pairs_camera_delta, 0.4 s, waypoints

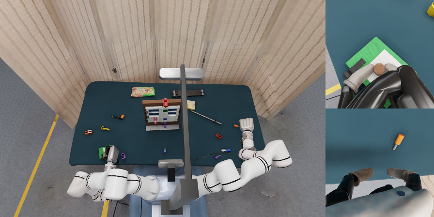R 562 138 1257, 39 35 85, -2 -92 38, 25, tips 14 95 118, 4 121 150, -8 78 94, -25 82 77, -43 76 77. L -389 294 1248, -58 11 81, 50 -74 45, 16, tips 17 96 114, 44 112 139, 34 75 79, 51 74 70, 61 80 51. Camera 1255, 0 -51 -86

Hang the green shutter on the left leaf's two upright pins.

R: position x=+0 y=+0 z=+0 rotation rx=+0.1 ry=-0.1 rz=-0.1 grip=+1 thumb thumb_x=+0 thumb_y=+0 thumb_z=-1 index index_x=+0 index_y=+0 index_z=+0 little little_x=+0 little_y=+0 little_z=+0 | L: position x=+36 y=-41 z=-31 rotation rx=+6.0 ry=-1.3 rz=+12.6 grip=-16 thumb thumb_x=+0 thumb_y=+0 thumb_z=+0
